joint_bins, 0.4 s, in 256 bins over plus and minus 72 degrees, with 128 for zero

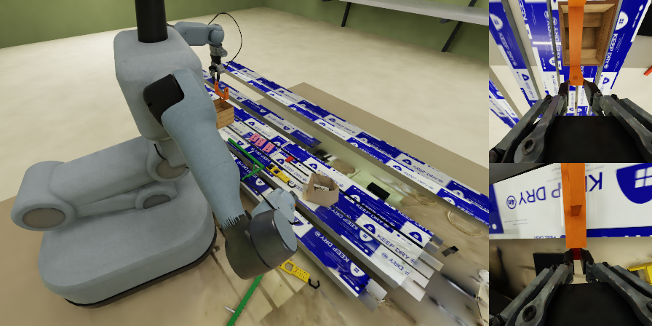R joints -45 28 -41 97 85 -31 14, 279 -249 65, 11 26 -96, 25 -94 -23, 12. L joints 36 -9 4 -71 14 3 81, 355 682 327, -4 15 -99, -97 -26 0, 26. Camera -43 -671 973, 29 64 -71, 91 -41 0

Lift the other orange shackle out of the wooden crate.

137 132 118 86 118 133 50 0 128 128 128 128 128 128 128 22
